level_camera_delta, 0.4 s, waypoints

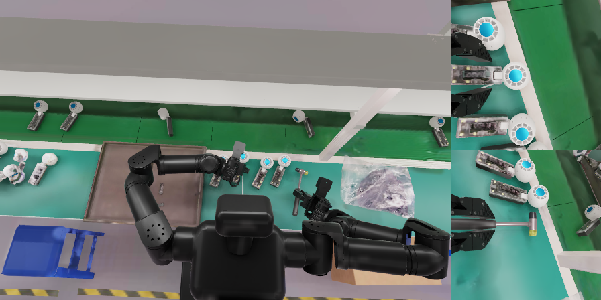R 362 1215 289, -8 85 51, 93 25 -26, 22. L 76 1224 417, 13 94 31, 93 0 -37, 53. Camera 1276, 1 92 39, 100 -1 0

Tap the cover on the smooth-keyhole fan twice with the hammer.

R497509511498508485478 L500498501500500500501
